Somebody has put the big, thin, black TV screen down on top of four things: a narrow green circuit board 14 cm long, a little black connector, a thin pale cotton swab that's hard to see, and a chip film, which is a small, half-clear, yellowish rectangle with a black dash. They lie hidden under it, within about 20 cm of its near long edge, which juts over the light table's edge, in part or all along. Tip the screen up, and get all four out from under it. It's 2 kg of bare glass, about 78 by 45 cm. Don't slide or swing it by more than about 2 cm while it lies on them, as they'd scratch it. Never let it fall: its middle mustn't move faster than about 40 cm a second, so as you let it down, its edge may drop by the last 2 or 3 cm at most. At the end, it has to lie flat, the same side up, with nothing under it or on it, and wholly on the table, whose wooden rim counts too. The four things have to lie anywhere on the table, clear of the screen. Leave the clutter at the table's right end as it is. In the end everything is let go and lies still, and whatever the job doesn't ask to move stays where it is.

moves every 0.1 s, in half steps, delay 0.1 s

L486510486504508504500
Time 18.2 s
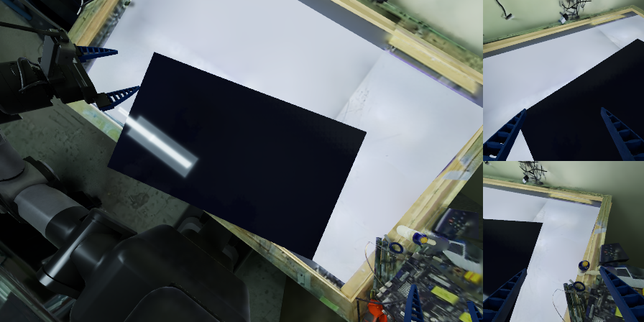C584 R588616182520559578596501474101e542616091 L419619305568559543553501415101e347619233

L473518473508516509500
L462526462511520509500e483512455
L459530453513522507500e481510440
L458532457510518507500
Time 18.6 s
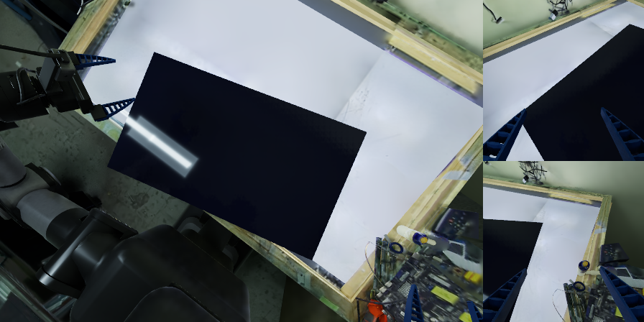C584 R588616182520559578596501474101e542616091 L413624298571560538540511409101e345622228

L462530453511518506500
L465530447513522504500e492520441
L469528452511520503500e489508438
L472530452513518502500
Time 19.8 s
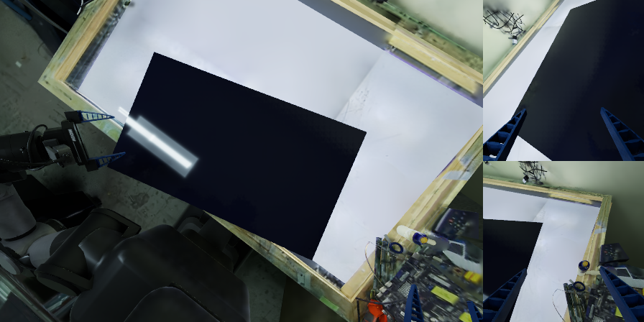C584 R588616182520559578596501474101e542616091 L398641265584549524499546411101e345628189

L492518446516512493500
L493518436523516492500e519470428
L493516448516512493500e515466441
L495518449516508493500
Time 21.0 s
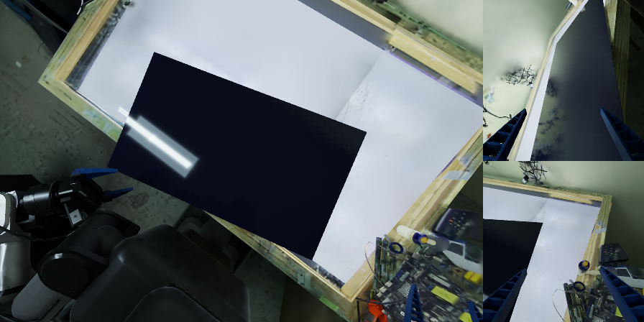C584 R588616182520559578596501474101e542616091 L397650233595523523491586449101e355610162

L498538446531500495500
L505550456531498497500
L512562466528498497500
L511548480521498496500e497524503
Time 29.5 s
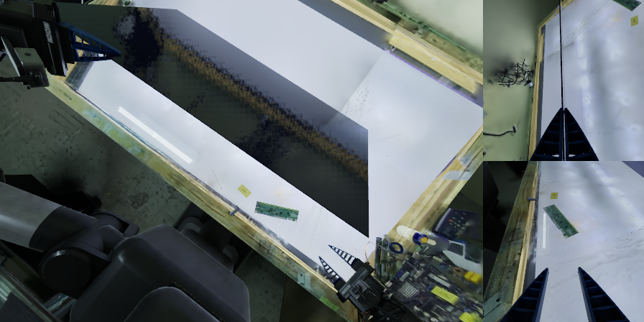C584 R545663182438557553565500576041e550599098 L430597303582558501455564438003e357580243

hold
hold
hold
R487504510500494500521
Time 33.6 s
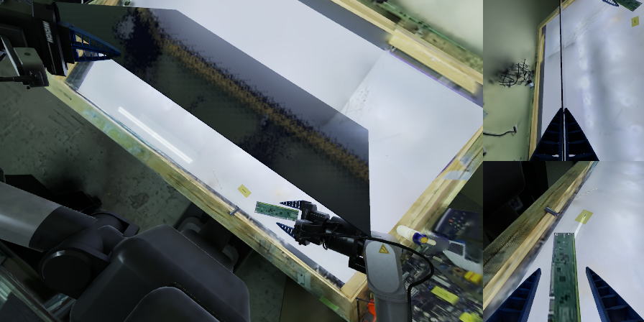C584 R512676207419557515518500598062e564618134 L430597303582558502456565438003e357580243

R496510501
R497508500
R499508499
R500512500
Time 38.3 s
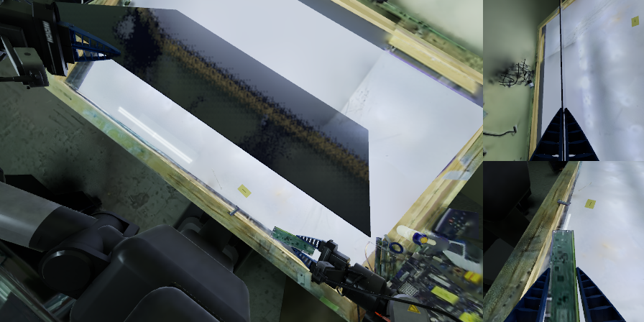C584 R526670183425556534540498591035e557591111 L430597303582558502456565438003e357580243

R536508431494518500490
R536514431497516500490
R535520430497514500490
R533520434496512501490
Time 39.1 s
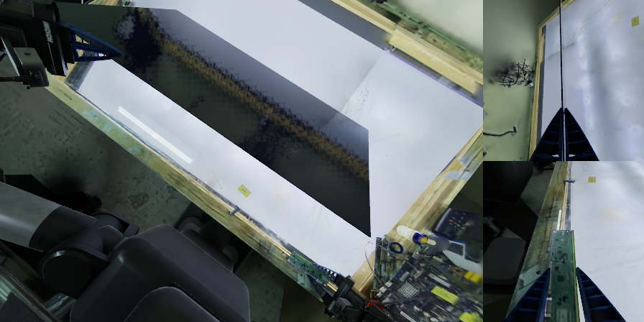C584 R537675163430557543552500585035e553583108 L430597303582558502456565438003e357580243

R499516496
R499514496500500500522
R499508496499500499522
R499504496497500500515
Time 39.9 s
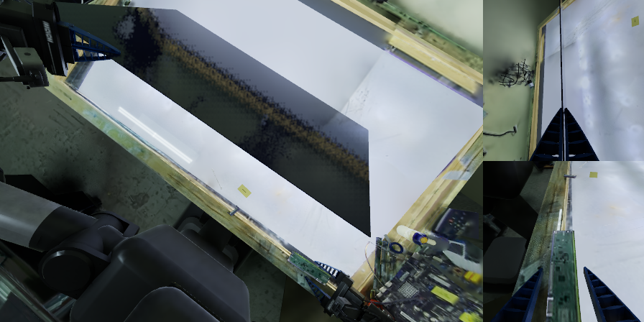C584 R537677162430557542552500585056e554583108 L430597303582558502456565438003e357580243

R500490500
R500480500
R500462500
R500452500
R501468501
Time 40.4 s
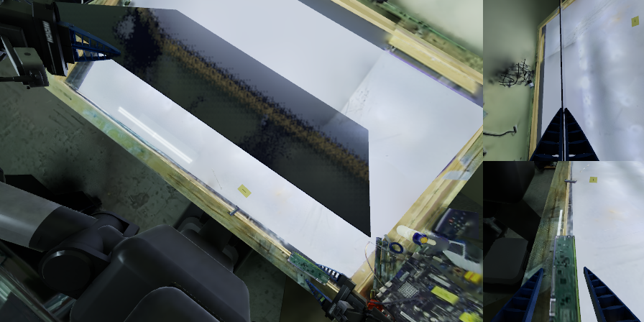C584 R537671162430557542552501585056e553580109 L430597303582558502456565438003e357580243

R501488501e499484510
Re501492510
hold
hold
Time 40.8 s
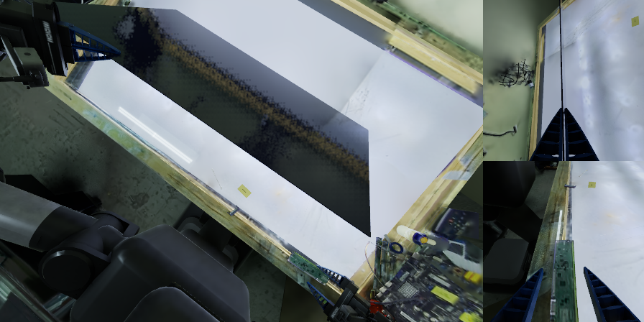C584 R537670162430557542552501585056e552577110 L430597303582558502456565438003e357580243

hold
hold
hold
hold
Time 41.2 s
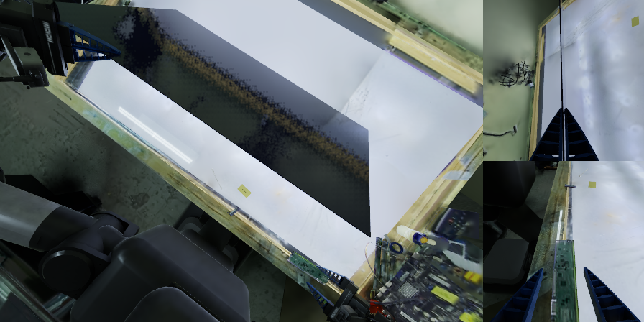C584 R537670162430557542552501585056e552577110 L430597303582558502456565438003e357580243

hold
R483502522501502499484
R464504544501504499484
R451500553501502501491
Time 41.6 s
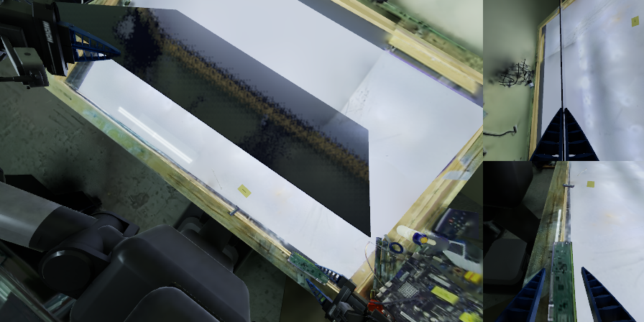C584 R534670166431558544554500584041e552577110 L430597303582558502456565438003e357580243

R451500556
R451500556501502501500
R450500558
R449502556
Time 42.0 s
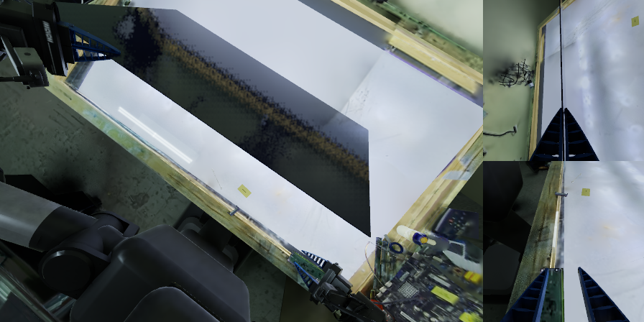C584 R523671179432558545556501583041e552578110 L430597303582558502456565438003e357580243

R450500558503502500500
R450500558
R449500556
R450500558501500501500
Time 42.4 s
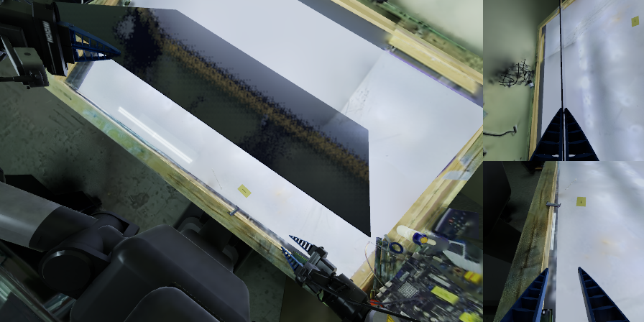C584 R515672189433558546557501582041e554584110 L430597303582558502456565438003e357580243

R450498558503502500500
R449498559
R449498559504502501500
R449496562
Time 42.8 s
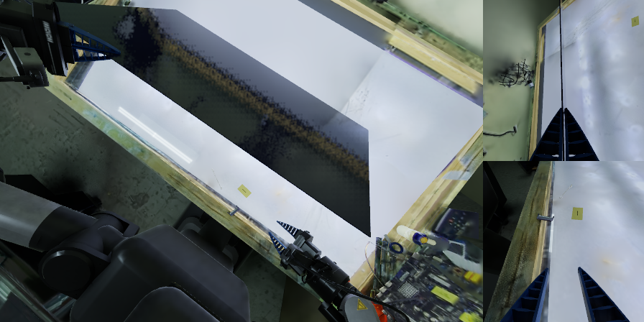C584 R506673200434558548559501580041e558595112 L430597303582558502456565438003e357580243

R447498558
R449496559503500500500
R450498558
R453498552503500500500e512556547
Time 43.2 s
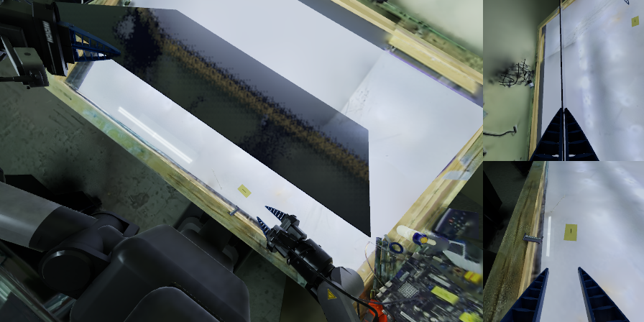C584 R496673211435558549561501579041e561607118 L430597303582558502456565438003e357580243

R459498544e508548542
R464496535
R477498520
R483500517501500501500
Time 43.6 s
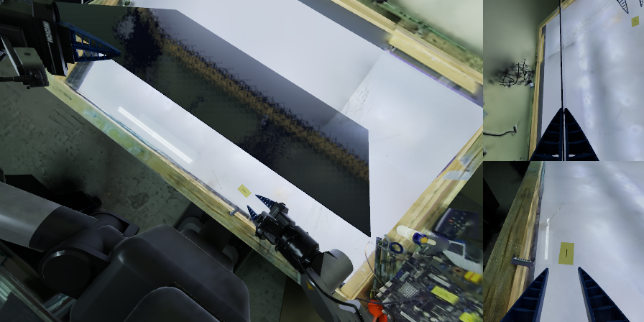C584 R490673218435557550561500579041e563614126 L430597303582558502456565438003e357580243

R486502517
R484502515
R487502513
R489502511
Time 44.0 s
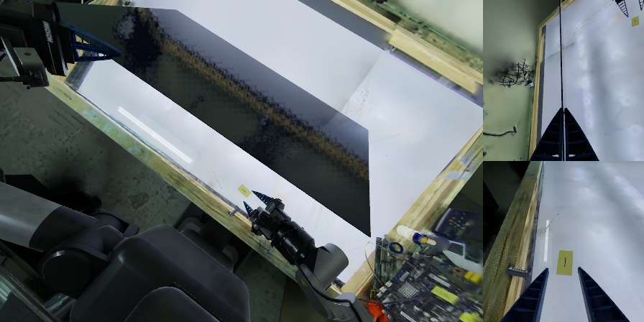C584 R487673222435557551562500579041e563617130 L430597303582558502456565438003e357580243

R491502508499502499500
R491502508
R490500507
R490500507
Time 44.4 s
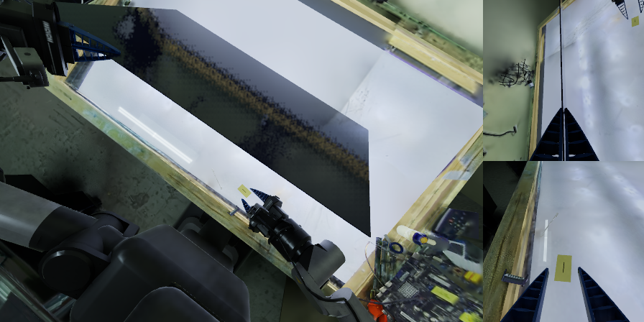C584 R486673223436557551563500578041e563618132 L430597303582558502456565438003e357580243

R494502506
R497502503
hold
hold
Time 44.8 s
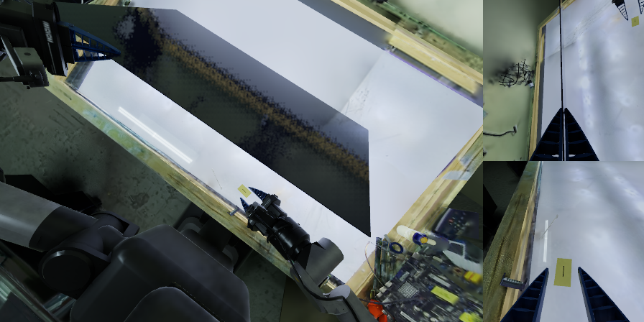C584 R485673224436557551563500578041e563619133 L430597303582558502456565438003e357580243

hold
R496506501500500500466
R494508503500500500466
R493508504500500500480
R496506504
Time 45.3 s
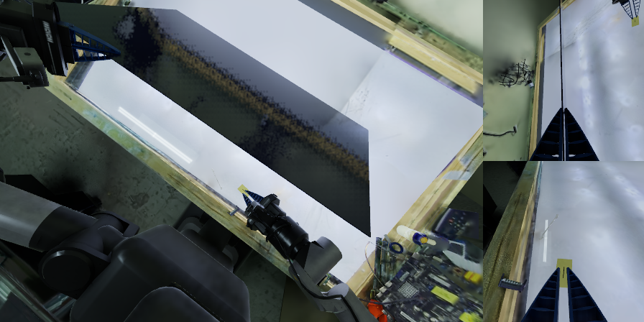C584 R485674225436558551563500578005e563620134 L430597303582558502456565438003e357580243

R494508503
R494508503
R494508503
R496508501
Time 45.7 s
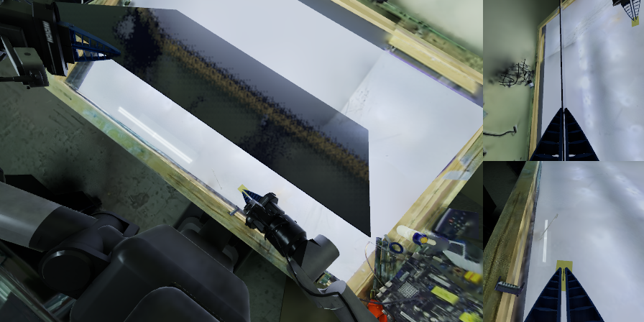C584 R484676225436558551562500578005e563622135 L430597303582558502456565438003e357580243

R496510501
R497512500
R500508500
R500506500
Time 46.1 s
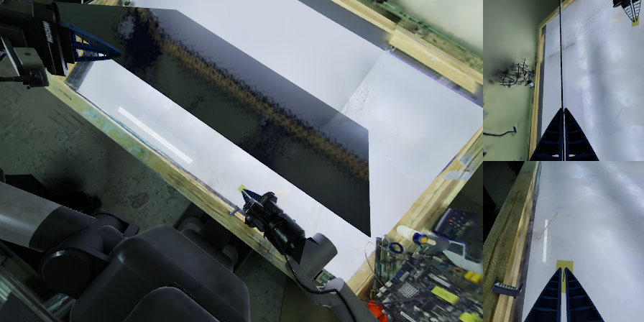C584 R483677226436558551562500578005e563623135 L430597303582558502456565438003e357580243

R500508500
R499512499
R500500500
R500500500500500500500
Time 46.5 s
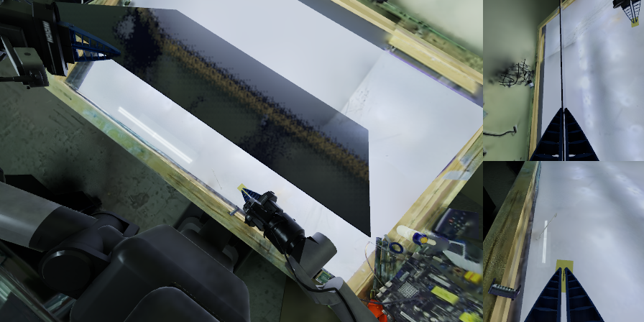C584 R483677226436557552563499578005e563623135 L430597303582558502456565438003e357580243

R500500500
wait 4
R500504500
R506504497
R510504493
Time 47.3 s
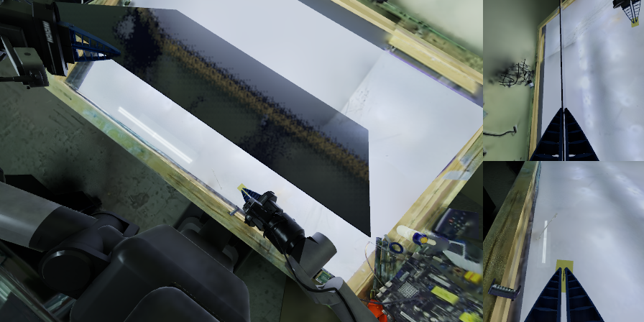C584 R483677226436557552562499578005e563623134 L430597303582558502456565438003e357580243

R526504480
R540504472
R554504464
R561504459
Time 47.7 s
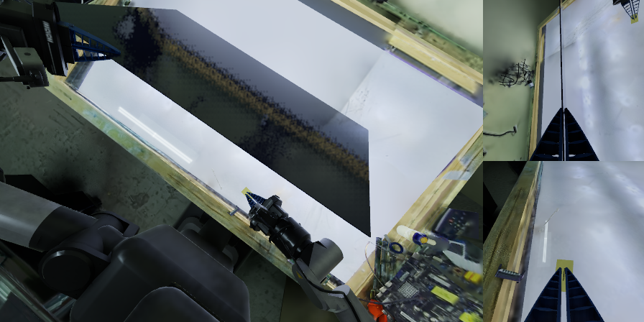C584 R491677220435556551561499579005e562617127 L430597303582558502456565438003e357580243

R565504458
R564504457
R564504457
R563504455
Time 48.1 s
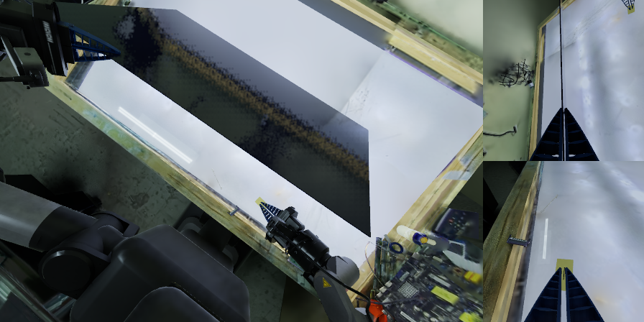C584 R503677211435556551562499579005e561610117 L430597303582558502456565438003e357580243

R563504455
R563506455
R564506457e486472469
R565504455e487472476
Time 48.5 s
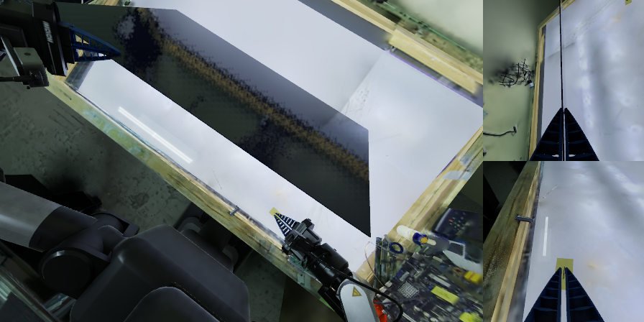C584 R513677204435556551562499579005e558603111 L430597303582558502456565438003e357580243

R564504454
R563504455
R563504455
R558504459
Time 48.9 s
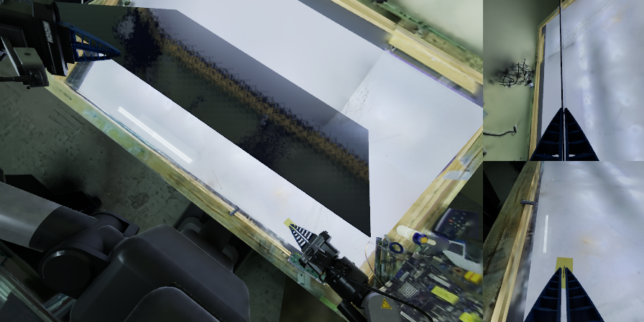C584 R527677194435556552562499579005e556597108 L430597303582558502456565438003e357580243

R538504473
R531504478
R533504476
R534504478
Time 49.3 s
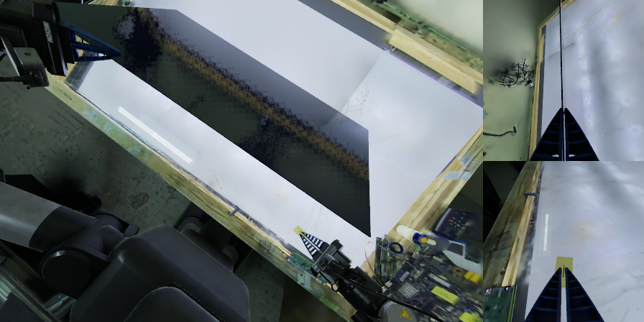C584 R532677190435556552562499578005e556594108 L430597303582558502456565438003e357580243

R528504483
R521504487
R517504489
R517504489
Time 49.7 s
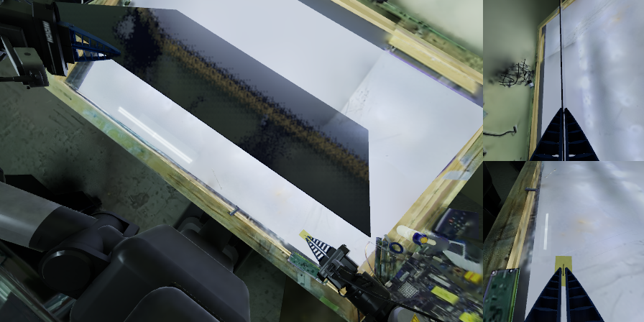C584 R536677187435556552562499578005e556594108 L430597303582558502456565438003e357580243

R516504490
R514504492
R513504493
R513504493
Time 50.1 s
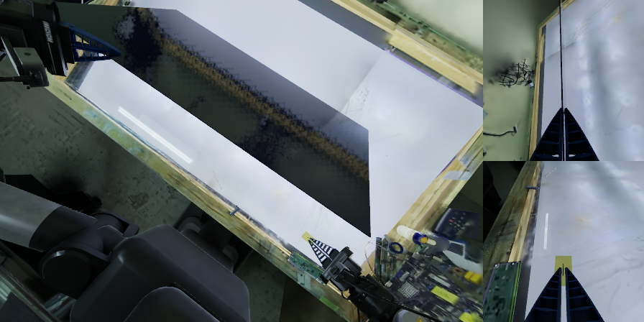C584 R538677186435556552562500578005e556594108 L430597303582558502456565438003e357580243

R513504490
R510504493
R506504497
R504504499
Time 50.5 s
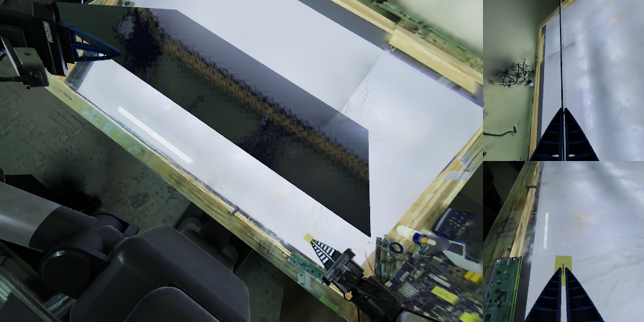C584 R539677185435556552562499578005e556593108 L430597303582558502456565438003e357580243

R504504499
R504504499
R503504497
R503504497
R504504499
R504504499
R496486501
R489468503
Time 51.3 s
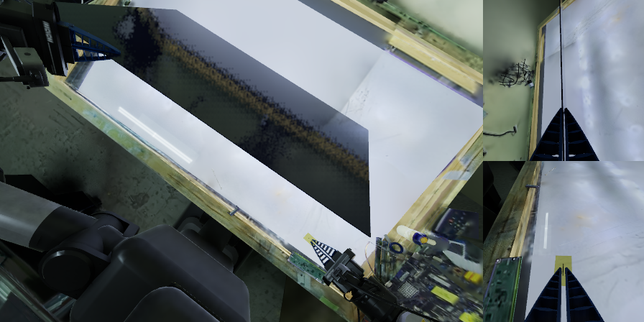C584 R539676185436557552563499578005e556591109 L430597303582558502456565438003e357580243

R463464511497498500540
R445472515497498500540
R445476515500500503540
R443488517500500503523
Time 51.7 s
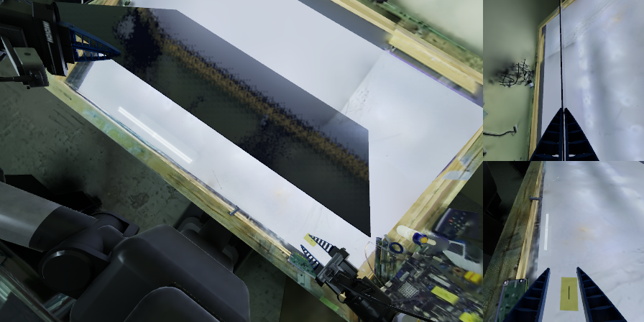C584 R530670188436556552563500578049e555581113 L430597303582558502456565438003e357580243

R436496521503500503511
R431496523504500504500
R431498523506502506500
R429500525506500506500
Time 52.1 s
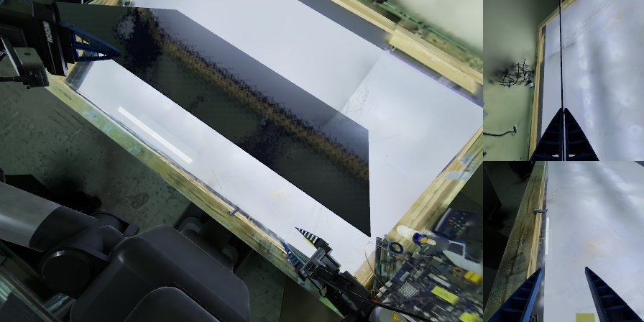C584 R515670193435554553563500577060e555583112 L430597303582558502456565438003e357580243

R428500523504500507500
R428498526506502506500
R428498526506502506500
R428498526507500507500
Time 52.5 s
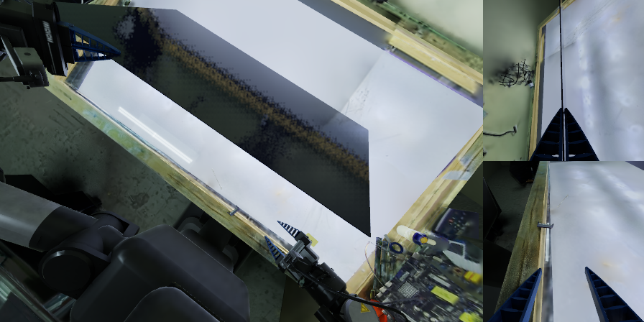C584 R503671197434551555564501577060e556591109 L430597303582558502456565438003e357580243

R429498528507500507500
R432496528507500507500
R438494525508500506500
R453496518506500503500
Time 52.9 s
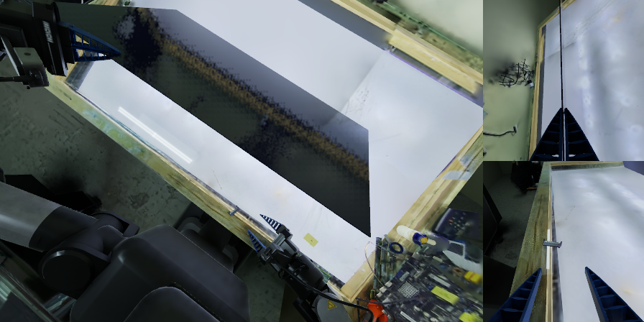C584 R490672202432546558565500576060e557604108 L430597303582558502456565438003e357580243

R462498512503500503500
R467498512
R469498511503498503500
R476496510e503524509
